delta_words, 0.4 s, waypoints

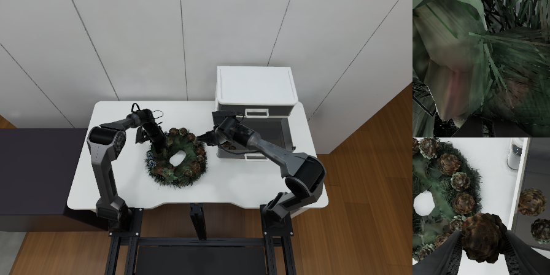R 41 812 447, -17 93 31, 98 12 17, 36. L -187 990 498, 34 92 -22, -12 27 96, 1. Camera 1040, 1 87 49, 100 -1 0

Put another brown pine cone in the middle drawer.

R right 85 away 37 tipaway 2 cw 19 tipleft 3 close 36 L left 11 down 23 near 15 tipnear 3 cw 1 tipleft 2 open 2
